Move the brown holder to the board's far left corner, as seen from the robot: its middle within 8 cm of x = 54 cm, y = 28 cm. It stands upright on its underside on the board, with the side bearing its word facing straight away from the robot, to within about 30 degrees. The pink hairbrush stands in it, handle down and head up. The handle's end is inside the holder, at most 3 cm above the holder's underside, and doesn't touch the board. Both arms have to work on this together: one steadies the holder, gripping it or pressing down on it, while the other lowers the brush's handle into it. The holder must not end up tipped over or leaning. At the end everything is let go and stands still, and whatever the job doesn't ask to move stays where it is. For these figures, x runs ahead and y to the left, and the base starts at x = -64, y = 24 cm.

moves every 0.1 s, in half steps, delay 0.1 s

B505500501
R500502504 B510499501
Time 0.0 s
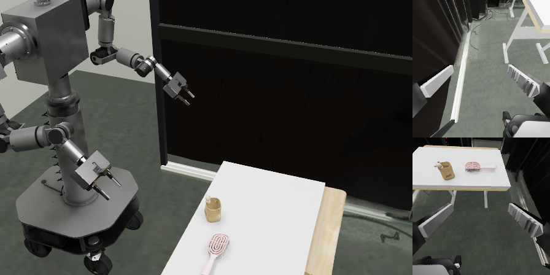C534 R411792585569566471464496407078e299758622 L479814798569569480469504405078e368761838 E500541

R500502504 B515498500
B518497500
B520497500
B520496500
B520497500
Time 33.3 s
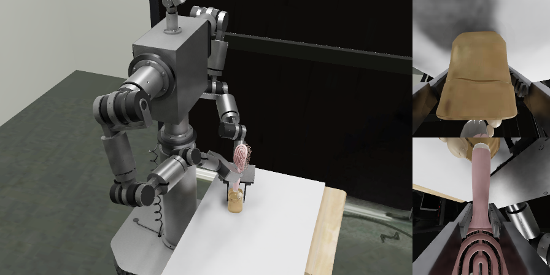C534 R534801624560565547444492582022e446755540 L530836621491576435599500487062e513757725 E500560

R505540502502498512490
R506540500502498512490
R506538500502498512490
R505538502504498511490e515498507
R505538502504500511490e516498509
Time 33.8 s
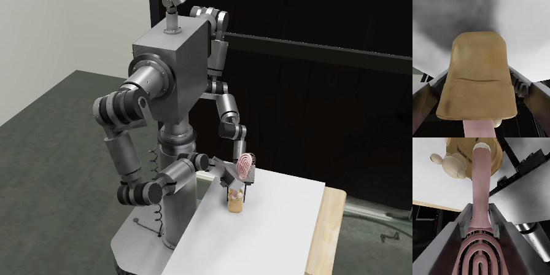C534 R535811624552570549443485581022e452754541 L530836621491576435599500487062e514757725 E500560

R504536500505500513490
R504534500502498512490
R504524500501498508490
R503516501502500506490
R502508499501500502516e500502506
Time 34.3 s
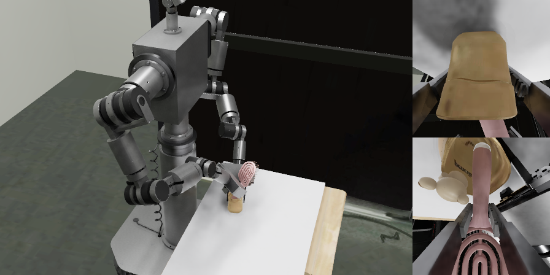C534 R536820624544573552445477580022e457752541 L530836621491576435599500486062e514757725 E500560

R500500500500500500516
R501498502500500500509
hold
hold
hold
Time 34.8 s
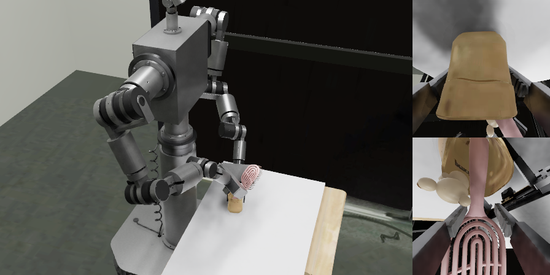C534 R536820624544573552445477580038e457752542 L530836621491576435599500487062e514757725 E500560

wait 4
R496494495
R492488490
R485478482
R478468476
R473466467
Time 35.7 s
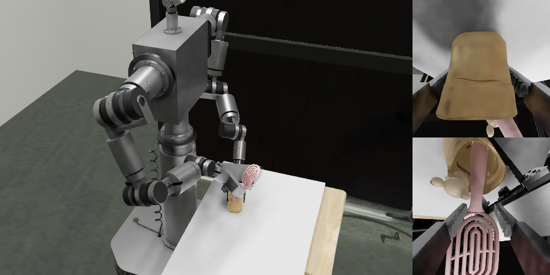C534 R533815622544573552444477580038e454752537 L530836621491576435599500487062e514757725 E500560

R471466462
R463470452
R457476446
R465484457e455496470
R476490470e465498485
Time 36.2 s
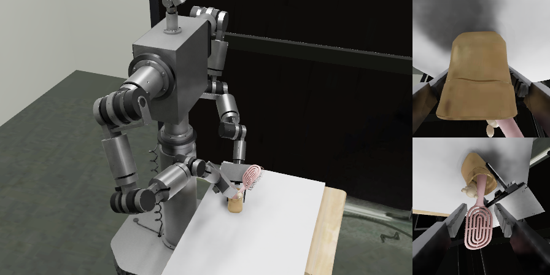C534 R524808610545573551444478580038e446750527 L530836621491576435599500487062e513757725 E500560

R487496488
R498500494
R502500499
hold
L501494502
L503490503
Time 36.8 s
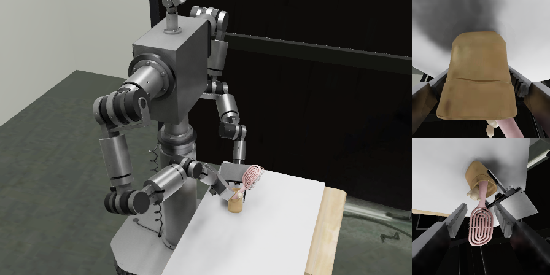C534 R522807608544573552444477580038e442750526 L530836621492576435599500487062e514757726 E500560

L515484507
L526480512
L546486521500498500490
L562492528
L572496533500498500490
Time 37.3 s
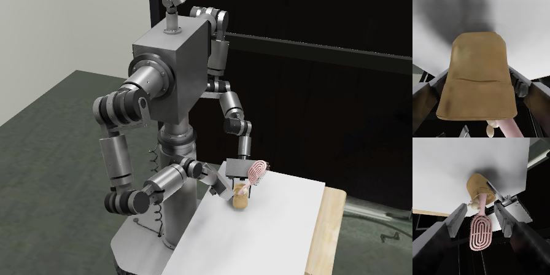C534 R522807608544573552444477580038e442750526 L539832625492576435599500487062e519757730 E500560

L576498534500496500490
L579500535
L577500536500498500490
L579498535500496500490
L579498535
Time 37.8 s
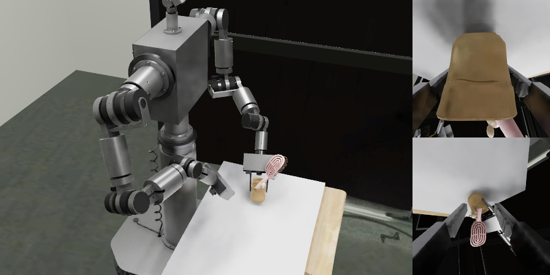C534 R522807608544573552444477580038e442750526 L557832634493576435599500490062e531755735 E500560

L578498533500496500490e562474518
L580496532e559472515
L581496534
L579498535500496500490
L571498531
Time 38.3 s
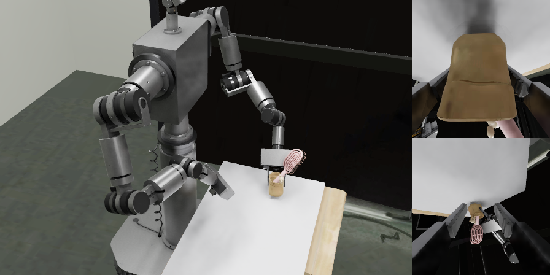C534 R522807608544573552444477580038e442750526 L578832643494576435600500491062e545748737 E500560

L565500527
L547504517
L531506510500496500490
L518508502
L508510499
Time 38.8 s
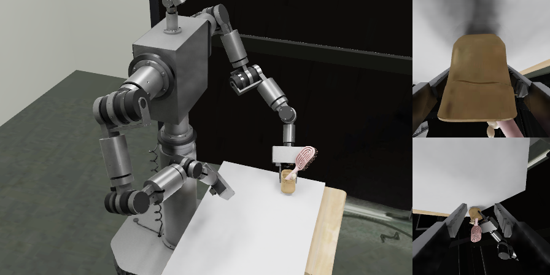C534 R522807608544573552444477580038e442750526 L591835650496576435600499493062e554740731 E500560

L503506497
L502502495
L501500497498500501517
L500502500498500501517
L500502500500500500506
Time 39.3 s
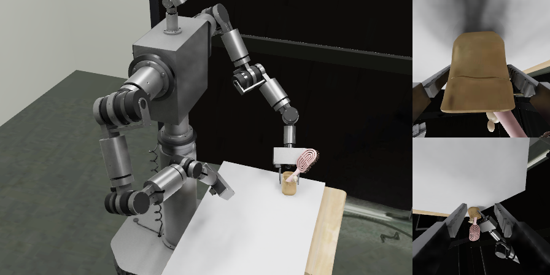C534 R522807608544573552444477580038e442751526 L591835649497575434600499494076e555737727 E500560

hold
hold
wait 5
L501498508
L502496516
L501496538
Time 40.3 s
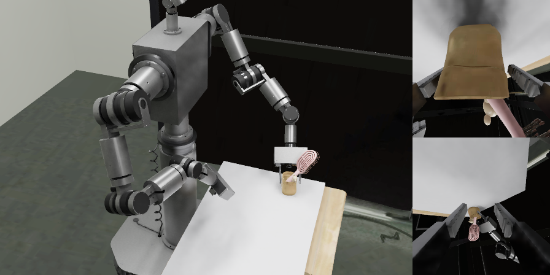C534 R522807608544573552445477580038e442751526 L592834649497575434600499494079e554739732 E500560

L498494552
L500490564
L501486572
L502484580
L503482584
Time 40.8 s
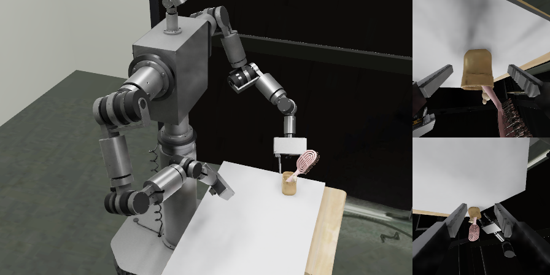C534 R522807608544573552445477580038e442751526 L593829666497575434600498493079e551746751 E500560

L502486563
L501492542
L499496522
L499502509
hold
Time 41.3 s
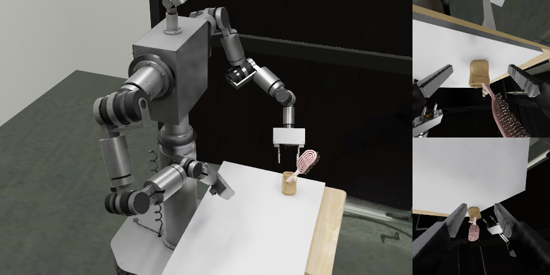C534 R522807608544573552444477580038e442751526 L594827676497575434600498494079e550747762 E500560

hold
hold
hold
hold
hold
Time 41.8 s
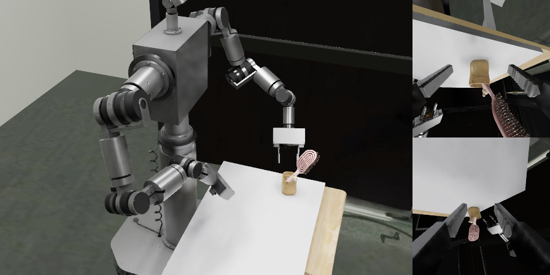C534 R522807608544573552444477580038e442751526 L594827676497575434600499494079e550747763 E500560

hold
hold
hold
hold
hold
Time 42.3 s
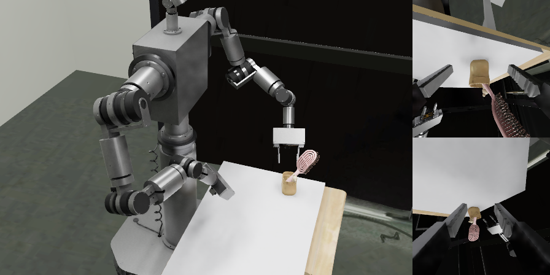C534 R522807608544573552444477580038e442751526 L594827676497575434600499494079e550747763 E500560

hold
hold
hold
hold
hold
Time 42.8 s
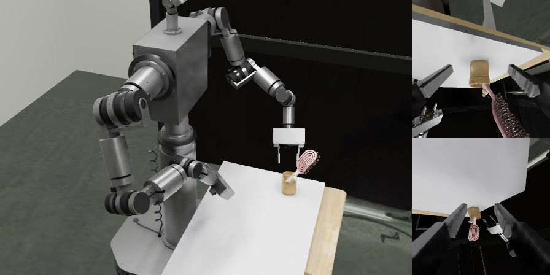C534 R522807608544573552444477580038e442751526 L594827676497575434600499494079e550747763 E500560

done
